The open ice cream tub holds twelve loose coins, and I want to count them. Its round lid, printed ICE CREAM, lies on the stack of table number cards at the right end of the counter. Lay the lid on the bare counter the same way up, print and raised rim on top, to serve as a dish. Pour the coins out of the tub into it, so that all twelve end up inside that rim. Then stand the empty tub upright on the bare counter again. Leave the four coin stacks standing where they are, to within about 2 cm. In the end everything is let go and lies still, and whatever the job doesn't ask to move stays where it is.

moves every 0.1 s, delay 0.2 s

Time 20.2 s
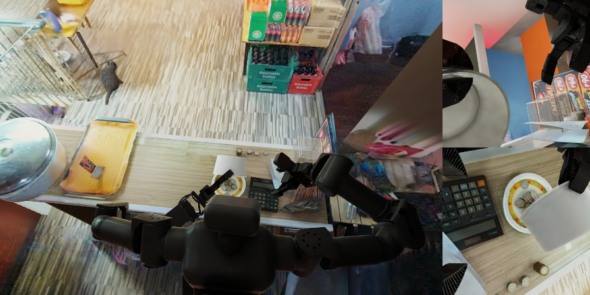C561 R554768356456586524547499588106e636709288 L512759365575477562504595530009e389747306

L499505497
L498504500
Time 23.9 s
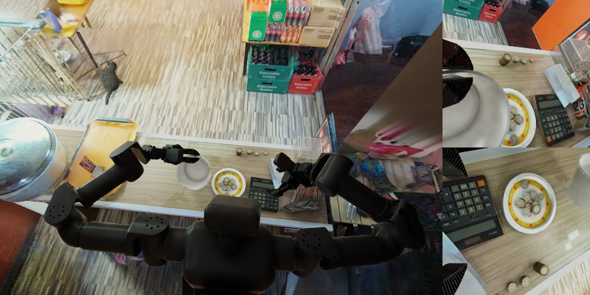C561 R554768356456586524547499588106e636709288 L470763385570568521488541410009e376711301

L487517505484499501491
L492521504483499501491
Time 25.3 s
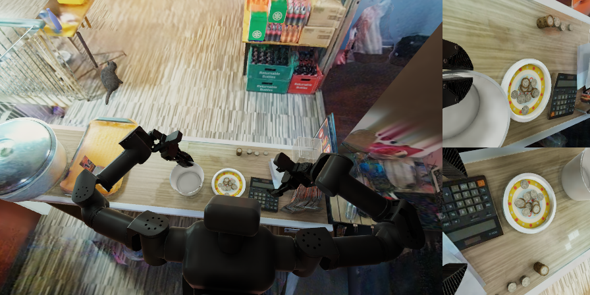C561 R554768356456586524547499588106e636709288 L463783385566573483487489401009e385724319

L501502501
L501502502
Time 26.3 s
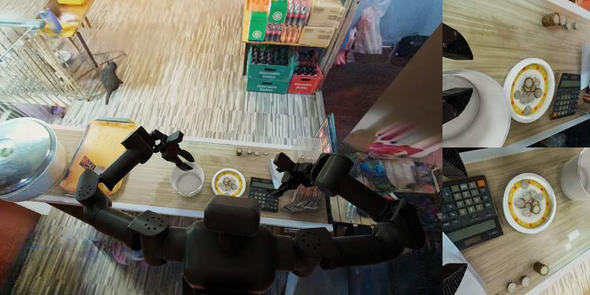C561 R554768356456586524547499588106e636709288 L464786385565573481487486402039e386725321

L500493500
L499486500
L496474501500500499512
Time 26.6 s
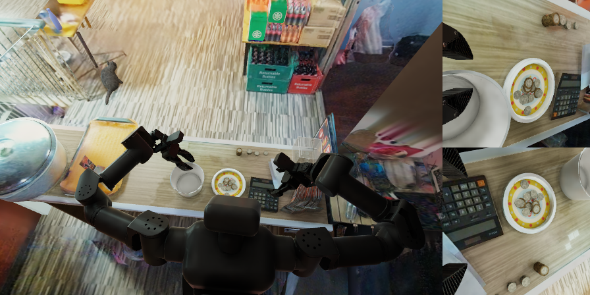C561 R554768356456586524547499588106e636709288 L464785385565573481487486402039e386724321

L494466502501499500512
L490466504501499500530
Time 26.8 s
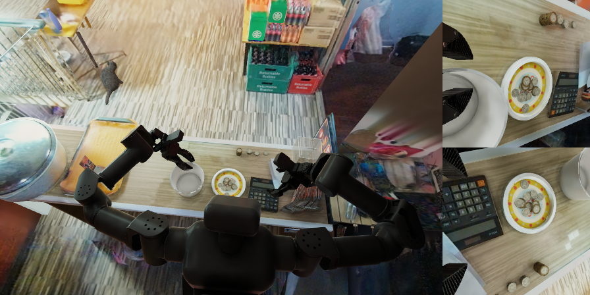C561 R554768356456586524547499588106e636709288 L463781384566573480486485402042e385723321

L487468503501500500525
L484472504501499500540
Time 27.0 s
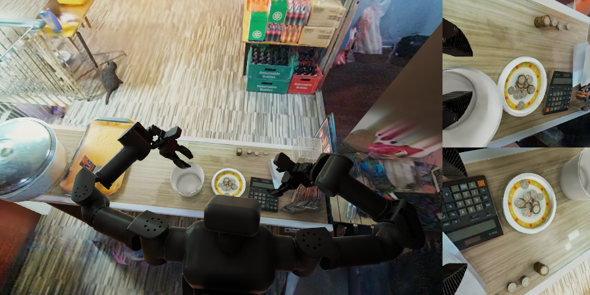C561 R554768356456586524547499588106e636709288 L462774385565573480486486402055e385721320

L484472503501499500529
L487479503500499500528
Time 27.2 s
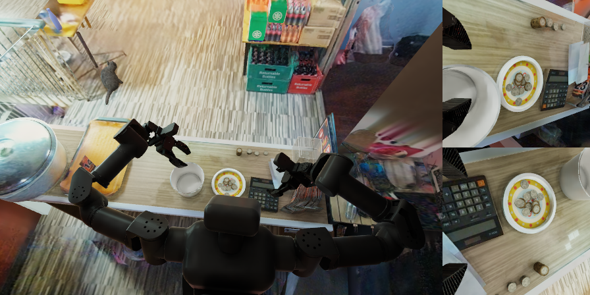C561 R554768356456586524547499588106e636709288 L459769385565573481486486402076e384719319

L491485503500499500516
L495493502500500500509
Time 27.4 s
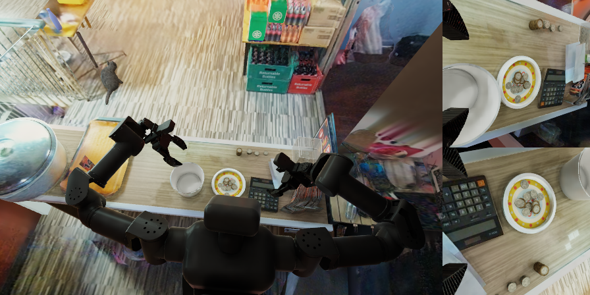C561 R554768356456586524547499588106e636709288 L456764385565573481487486402099e383717319

L498497501
hold
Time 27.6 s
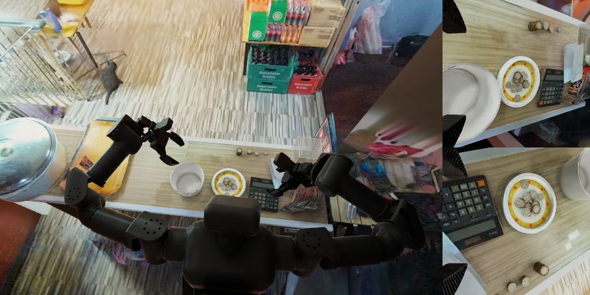C561 R554768356456586524547499588106e636709288 L455763386565573480487486402105e383717319

hold
hold
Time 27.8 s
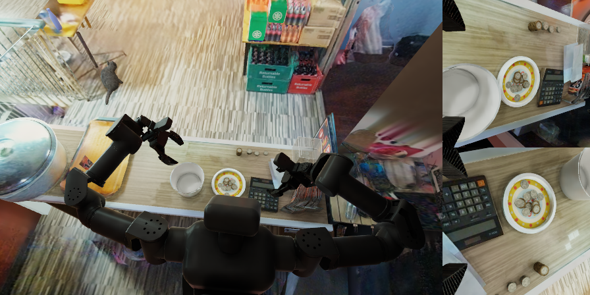C561 R554768356456586524547499588106e636709288 L455763386565573480486486402105e383717319

hold
hold
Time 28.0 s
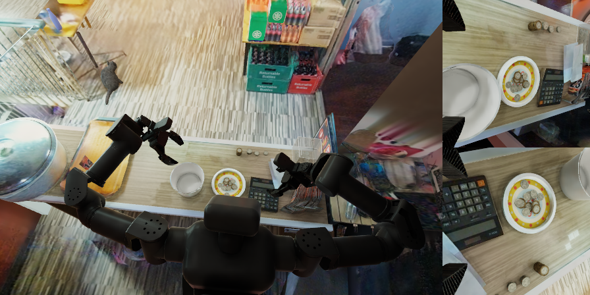C561 R554768356456586524547499588106e636709288 L455763386565573480486486402105e383717319

hold
hold
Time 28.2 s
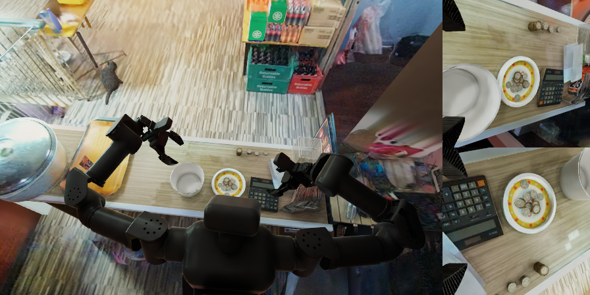C561 R554768356456586524547499588106e636709288 L455762386565573480486486402105e383717319

hold
hold
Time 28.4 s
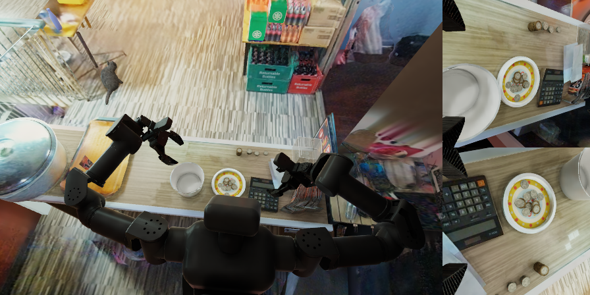C561 R554768356456586524547499588106e636709288 L455762386565573481487486402105e383717319

hold
hold
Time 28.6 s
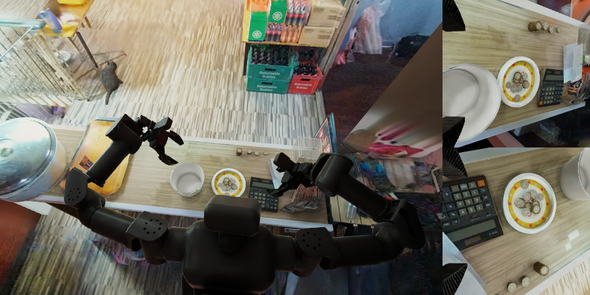C561 R554768356456586524547499588106e636709288 L455762386565573481487486402105e383717319

hold
hold
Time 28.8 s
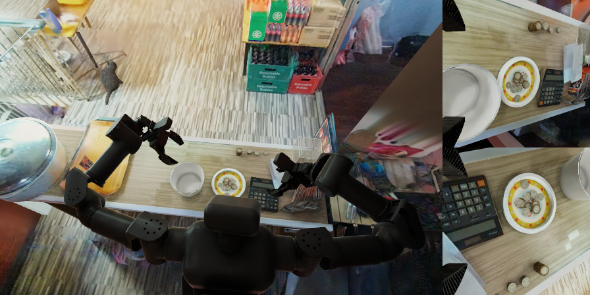C561 R554768356456586524547499588106e636709288 L455762386565573481487486402105e383717319

done
